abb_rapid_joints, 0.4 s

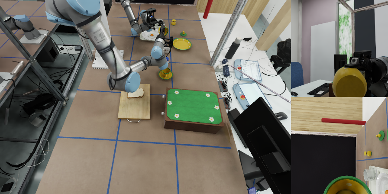R joints 36 -50 70 22 106 111, 497 6 315, 20 98 -7, 4 -8 -100, 72. L joints -27 -117 -80 -205 -78 -18, 467 71 302, 49 -87 7, -87 -49 0, 87. Camera 400 -1124 1003, -2 57 -82, 100 5 0
T_ROB_R: MoveAbsJ [36.3,-49.8,69.6,22.1,106.5,111.2], vmax, fine, tool0;
T_ROB_R: g_MoveTo 72.5;
T_ROB_L: MoveAbsJ [-26.7,-117.3,-80.4,-205.4,-77.7,-17.8], vmax, fine, tool0;
T_ROB_L: g_MoveTo 87.2;

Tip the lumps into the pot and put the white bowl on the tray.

T_ROB_R: MoveAbsJ [38.0,-56.3,82.2,1.0,111.2,94.6], vmax, fine, tool0;
T_ROB_R: g_MoveTo 32.5;
T_ROB_L: MoveAbsJ [-22.9,-106.5,-88.0,-180.0,-69.3,-29.2], vmax, fine, tool0;
T_ROB_L: g_MoveTo 87.5;
